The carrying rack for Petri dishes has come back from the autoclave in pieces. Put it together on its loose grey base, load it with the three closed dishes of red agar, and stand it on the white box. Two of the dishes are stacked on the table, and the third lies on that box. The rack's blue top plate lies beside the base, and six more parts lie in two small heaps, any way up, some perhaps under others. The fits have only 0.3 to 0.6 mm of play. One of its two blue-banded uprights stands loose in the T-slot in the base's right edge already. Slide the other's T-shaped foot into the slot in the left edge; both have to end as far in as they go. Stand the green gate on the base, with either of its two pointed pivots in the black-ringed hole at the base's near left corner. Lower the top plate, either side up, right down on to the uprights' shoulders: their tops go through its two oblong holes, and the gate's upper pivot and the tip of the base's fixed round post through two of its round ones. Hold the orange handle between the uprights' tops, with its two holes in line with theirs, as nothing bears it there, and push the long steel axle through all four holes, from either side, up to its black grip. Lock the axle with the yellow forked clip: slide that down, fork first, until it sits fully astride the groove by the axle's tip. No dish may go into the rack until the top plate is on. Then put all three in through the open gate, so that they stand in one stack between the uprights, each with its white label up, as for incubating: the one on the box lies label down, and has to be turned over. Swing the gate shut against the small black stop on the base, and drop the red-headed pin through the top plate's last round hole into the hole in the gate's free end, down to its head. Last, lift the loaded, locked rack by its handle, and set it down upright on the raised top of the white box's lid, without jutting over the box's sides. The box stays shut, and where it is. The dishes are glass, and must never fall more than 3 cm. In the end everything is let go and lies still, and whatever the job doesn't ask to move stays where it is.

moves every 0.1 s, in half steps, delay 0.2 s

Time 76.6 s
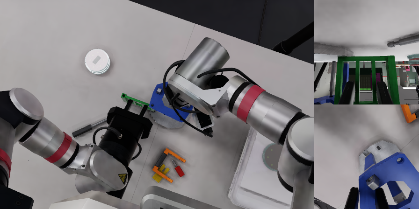C581 R517740292499600500407499463023e557649250 L484751287530556577407500536031e427674266

R500506500
R500506500
R503506501
R500506500
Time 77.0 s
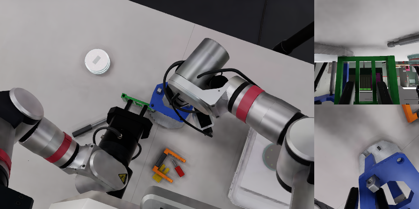C581 R517741292500600500407499462023e557649250 L484751287530556577407500536031e427674266

R500506500
R500506500
R500506500
R500506500
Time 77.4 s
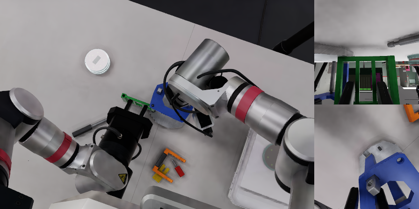C581 R517742292500600500407499463023e556650249 L484751287530556577407500536031e427674266

R500506500
R500506500
R500506500
R500506500
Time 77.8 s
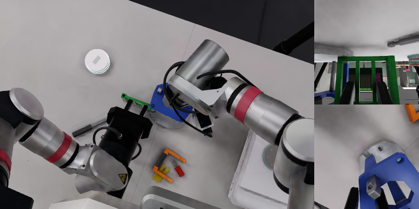C581 R517743292500600500407499462023e556651249 L484751287530556577407500536031e427674266

R500500500
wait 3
R500500500500500500540 L500500500500498500514
R500500500500500500540 L500500500500498500512
R500500500500500500540 L500500500500500500510
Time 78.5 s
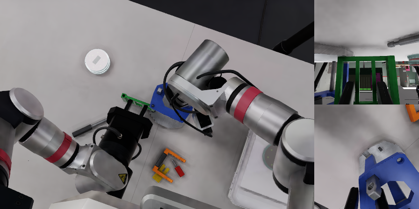C581 R517743292500600500407500462030e556651249 L484751287529556577406500535032e427674266

R500500500500500500537 L499498504
R500500500500500500522 L498498505
R500500500500500500510 L498498505
L499498504
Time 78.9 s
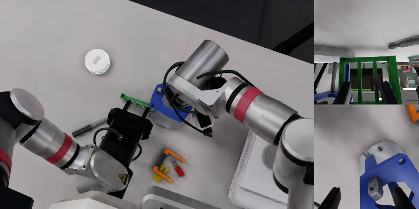C581 R517743292500600500407499462085e556651249 L485752286530557577407501536042e427674266

hold
hold
R501470496 L482470485
R502440493 L466440470
R505426490 L449434476
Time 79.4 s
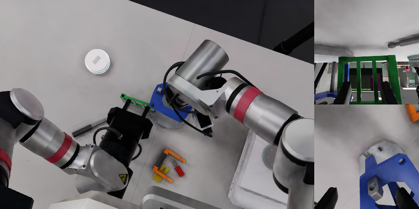C581 R517741291500600499407499462086e558649249 L483749286529556578406500535042e424673267

R505430479 L439436490
R505432471 L432438501
R506434468 L432438501e421452505
R507436466 L430438501e416448496
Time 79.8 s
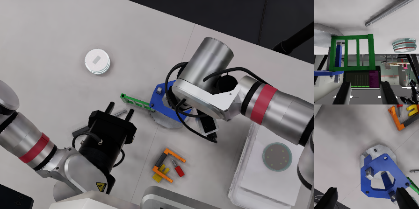C581 R518727286500600499407499463086e566641250 L471735283530556577406501535042e413665270

R507436466e532438501 L428442500
R506436464e526432501 L429440502
R509436465 L429440502
R506462481 L460466501e450456484
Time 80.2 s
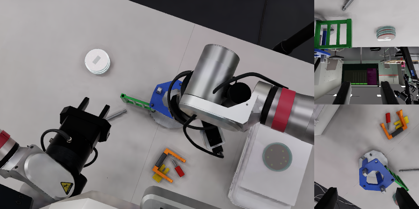C581 R519713278499600499407499463086e573632249 L457722283529556577406500535042e398655270

R502488499 L489492500e475488483
hold
hold
hold
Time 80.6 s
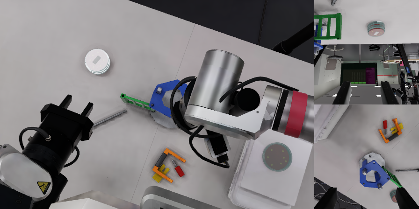C581 R520709275499600499407499462086e575628249 L452718284529556577406500535042e391648269

R496508501498506501500e496508501
R487538498494522502500e484536503
R472578487486544503500e470574500
R460610470477560502500e456602495
R450630450472570499500e445616483
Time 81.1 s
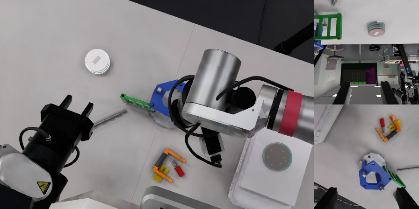C581 R517717275498600495402497479086e572636248 L452718284529556577406500535042e391648269

R446636430469574496500e438618469
R445628416466572495500e437610459
R449608410469564492500e441592453
R459580419476550492500e451568458
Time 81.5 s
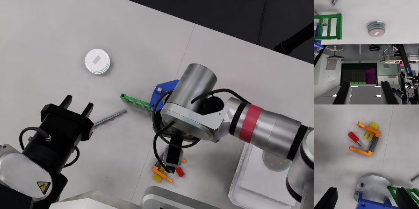C581 R507744262493597476406501533086e561657244 L452718284529556577406500535042e391648269

R472546446483528495500e469540473
R488518479493510498500e485516488
R497504497
hold
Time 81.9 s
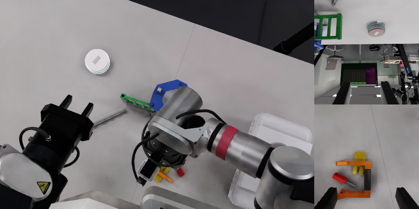C581 R501755251490594466416510554086e553668238 L452718284529556577406500535042e391648269

hold
hold
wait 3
R499502498500500500460
R499504498498500501460
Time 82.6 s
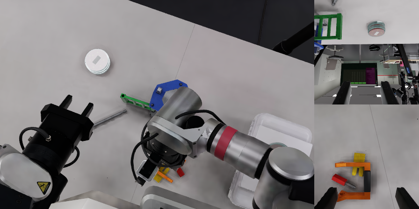C581 R501755251490594466417511554086e553668237 L452718284529556577406500535042e391648269

R500506500498500501460
R500506500498502501473
R497506499500502500485e498488513
R497506499500500500495e497486516
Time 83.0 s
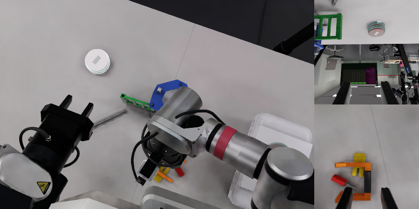C581 R501756251490593465417511554031e552668238 L452718284529556577406500535042e391648269

R504504505
R501506502
R500506500499500503500
R500506500
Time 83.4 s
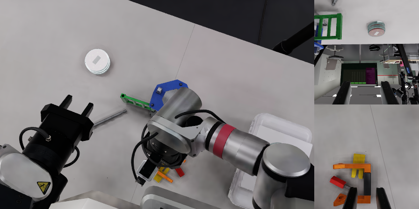C581 R501758251490593465417511554027e552667239 L452718284529556577406500535042e391648269

R500506500
R497504499
R499506498e494492508
R500506500e493492509
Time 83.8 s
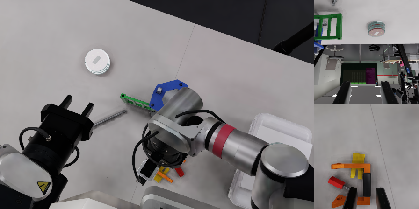C581 R501759251489593465417511554027e551667239 L452718284529556577406500535042e391648269

R502504506500498500500
R499504503
R500506500
hold
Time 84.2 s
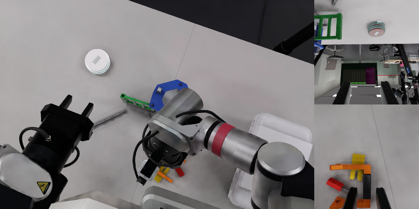C581 R501760251489593464416511554027e550666239 L452718284529556577406500535042e391648269

R499504498
R499504498
R499506496
R499506496
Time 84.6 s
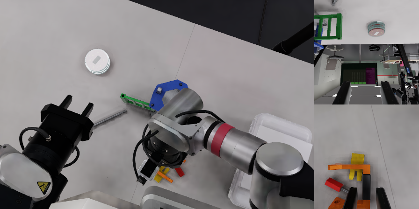C581 R501761251489593464416510554027e549667239 L452718284529556577406500535042e391648269

R499506496
R499506498
R499508498
R499508498
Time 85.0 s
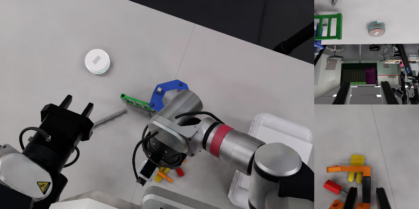C581 R500762250488593464416510554027e549667239 L452718284529556577406500535042e391648269

R499506496
R499506496
R499506498
R501506497
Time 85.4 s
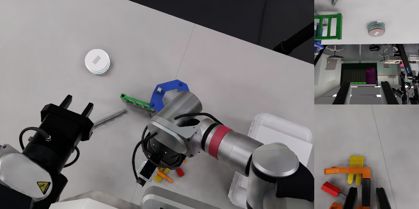C581 R500763250488593464416510554027e548668238 L452718284529556577406500535042e391648269

R501506497
R499506498
R499506496
R499506496
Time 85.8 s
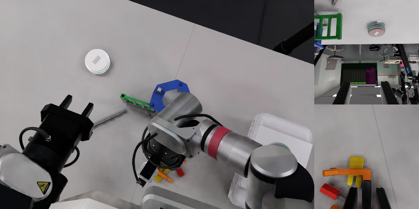C581 R500764249488593464416510554027e548668238 L452718284529556577406500535042e391648269

R499506498
hold
hold
hold
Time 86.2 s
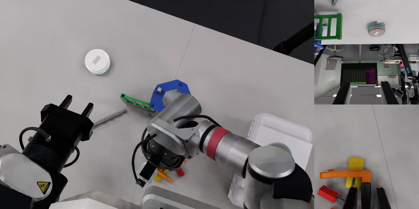C581 R500765249489593464416510554027e547669238 L452718284529556577406500535042e391648269

hold
R500500500498500501473
R500500500498500501473
R500500500500502500487
R499498498500502500487
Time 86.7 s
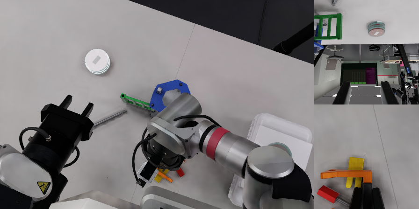C581 R500765249488592464416511553014e547669238 L452718284529556577406500535042e391648269

R502500499500500500487
hold
hold
R497488499
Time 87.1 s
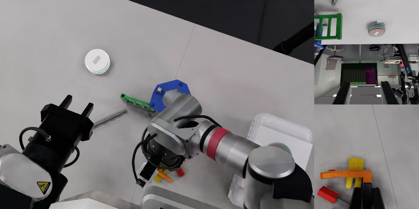C581 R500765249488592464416511554014e547669238 L452718284529556577406500535042e391648269

R498480501
R502456506
R504434505
R502456506
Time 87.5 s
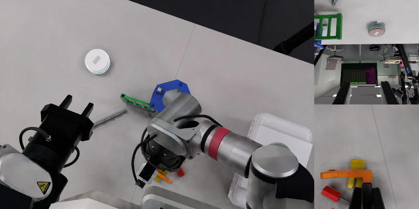C581 R500761248488592463417511554014e550667239 L452718284529556577406500535042e391648269

R499488504
hold
hold
hold
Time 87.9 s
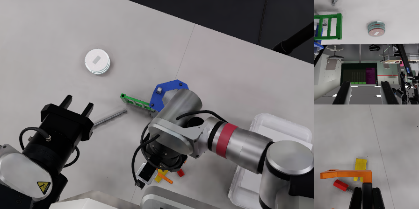C581 R500755248488592463416511554014e554665240 L452718284529556577406500535042e391648269

hold
R498500501501502502490e500500500
R485500493498504507490e503502497
R471502483495508515490e506508492
R454502472493514524490e512512485
R442500469493522528490e517514481
R433494466491526533490e517518477
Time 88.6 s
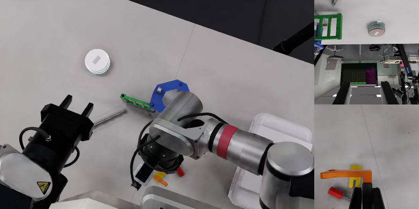C581 R494755246476590463419503559014e555666238 L452718284529556577406500535042e391648269

R425488467489530536490e520520474
R423482474489536536490e521520469
R426474482488542538490e524520466
R433470490487548536490e527520463
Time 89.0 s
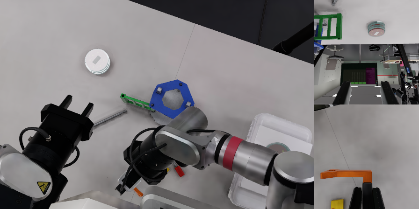C581 R478752240446577466436489576014e559670233 L452718284529556577406500535042e391648269

R441470502486552533490e526520459
R453470512484556531490e523520458
R470474523484560527490e524518455
R489482529481562519490e524518455
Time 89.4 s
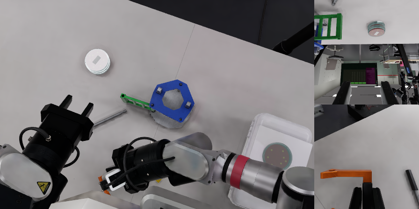C581 R465746242419557486473485595014e564674226 L452718284529556577406500535042e391648269

R504492530480562516490e524516453
R520504531481560511490e522514454
R534514524480558505490e520512455
R545522518478556499490e519508459
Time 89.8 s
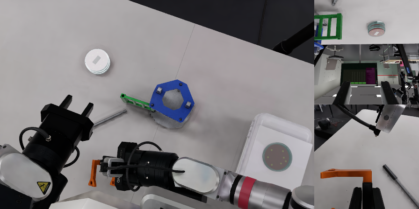C581 R465743249414547518520497598014e568677217 L452718284529556577406500535042e391648269

R550528510480550497490e516506462
R554532502479544495490e514506463
R553534494480540492490e513504466
R548530491483534493490e511502471
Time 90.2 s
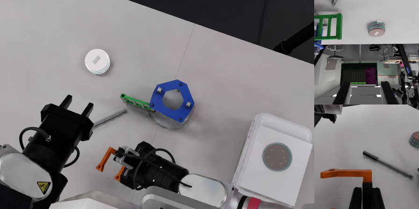C581 R475749252427553542555510583014e571679209 L452718284529556577406500535042e391648269

R540526486485526495490e508502476
R531520487487518494490e507500483
R518512490492510496490e505500490
R507504495e502500495
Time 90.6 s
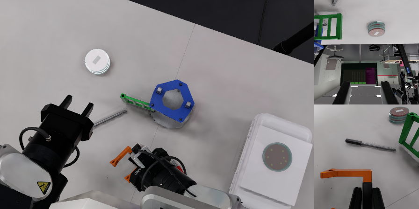C581 R484754251439562549571515569014e573679204 L452718284529556577406500535042e391648269

R503502497
R503502497
hold
hold
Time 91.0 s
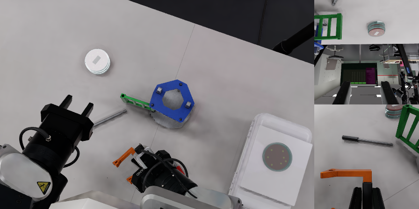C581 R485755250440563550572516568014e573679203 L452718284529556577406500535042e391648269

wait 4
R499500504500504500490e498502501
R499500515496514499490e489506500
R498504524491526499490e478512499
R497506529488536496490e468516499
R502512523481542494490e459518498
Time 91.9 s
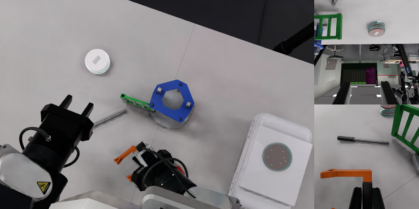C581 R485756253446565554579517559014e571681203 L452718284529556577406500535042e391648269

R502514512474546492490e454520497
R502516495469546490490e452518496
R498516477467540491490e450516497
R499516462464536489490e454514495
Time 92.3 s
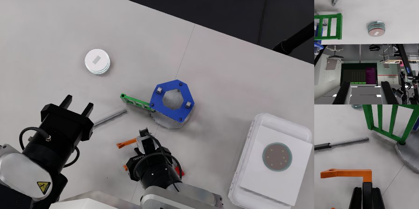C581 R487759256470578555595519525014e562684203 L452718284529556577406500535042e391648269

R497512455464530489490e456512495
R491506452469522492490e463508496
R492502460476516493490e471506497
R493500475483508495490e482504498
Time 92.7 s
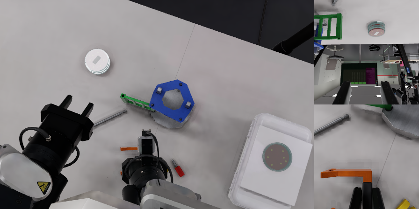C581 R487762247488591538599514499014e554687202 L452718284529556577406500535042e391648269

R497498491493502498490e492502501
hold
hold
hold
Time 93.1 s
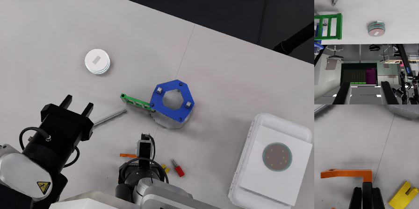C581 R486761243491594532599512494014e551687202 L452718284529556577406500535042e391648269

hold
R500504500
R500506500
R500506500
R498506501
R496506501
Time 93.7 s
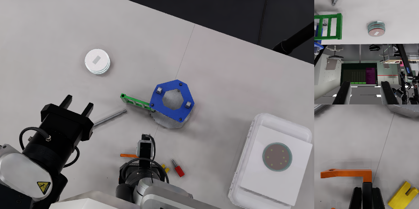C581 R487762243491594532599511494014e551687202 L452718284529556577406500535042e391648269

R496504499
R497504499
R498506501
R498506501
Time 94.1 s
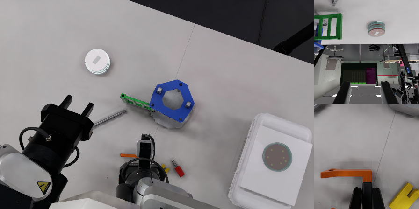C581 R486764243491594532599511494014e550687202 L452718284529556577406500535042e391648269

R498506501
Re501498510
Re504498511
hold
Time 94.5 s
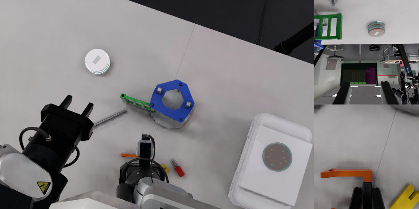C581 R486765243491594532599512494014e550687202 L452718284529556577406500535042e391648269

hold
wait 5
R500500500500500500515
R500500500500500500515
R500500500500500500512
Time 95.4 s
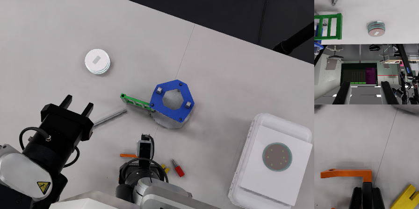C581 R486765243491594532599512494015e550687203 L452718284529556577406500535042e391648269

hold
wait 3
R502472493
R504444486
R499434490
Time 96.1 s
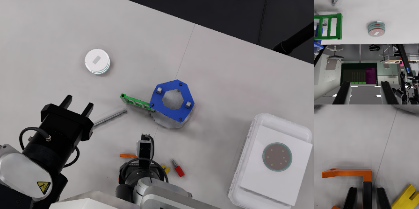C581 R487763243491594532599511494027e551687203 L452718284529556577406500535042e391648269

R500436494
R499462498
R500490500
hold
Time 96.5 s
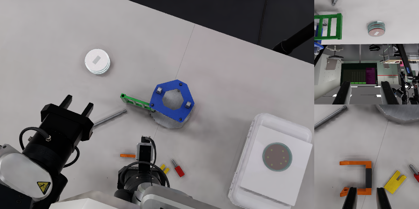C581 R486751241491594532599512494027e554687203 L452718284529556577406500535042e391648269

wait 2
R499498504503500501500e502500499
R499498515508500504500e504500501
R495498529513500506500e507498502
R495496544519498506500e508496506
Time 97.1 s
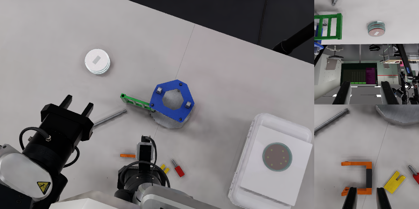C581 R486751243489593535599513495027e555686203 L452718284529556577406500535042e391648269

R495490557526494508500e512496509
R493486564531492510500e516494509
R490482567534490511500e519494510
R484474569536484513500e519492512
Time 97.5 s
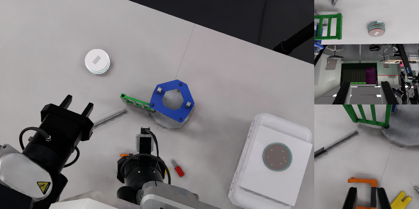C581 R485749254482584551598520501027e557685204 L452718284529556577406500535042e391648269

R480468564538478512500e522490514
R480466556538474512500e524490513
R476466545538468510500e524488513
R473468531536462506500e524488515
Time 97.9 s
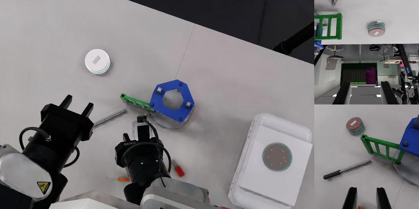C581 R480742268465565568594527523027e562683207 L452718284529556577406500535042e391648269

R471470513534458505500e524486515
R473480497529454503500e526486514
R478492480525450498500e526484514
R486504467521448493500e526484514
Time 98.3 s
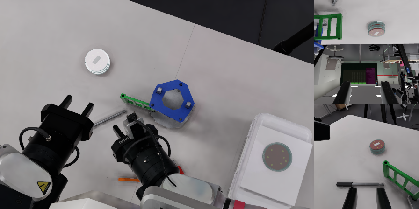C581 R473735271440545566579521557027e567681209 L452718284529556577406500535042e391648269

R495518455515448488500e524484513
R505530449512450485500e521484512
R518538443509450482500e521484512
R531546442505454479500e521484512
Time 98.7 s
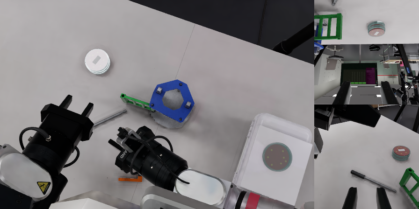C581 R472738261421543544552507585027e572677212 L452718284529556577406500535042e391648269

R541550447503458478500e519486510
R546550450498462477500e516486509
R549546457498468477500e513488508
R549542466499474479500e511490507
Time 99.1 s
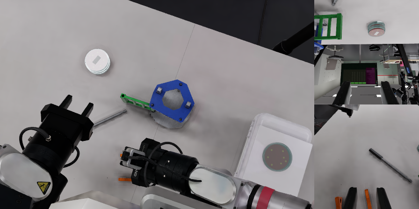C581 R479748249419555519523500597027e576674214 L452718284529556577406500535042e391648269

R544534474498480482500e510492505
R534524482497486486500e508494504
R520514491500492494500e503496503
R508506497e501498502
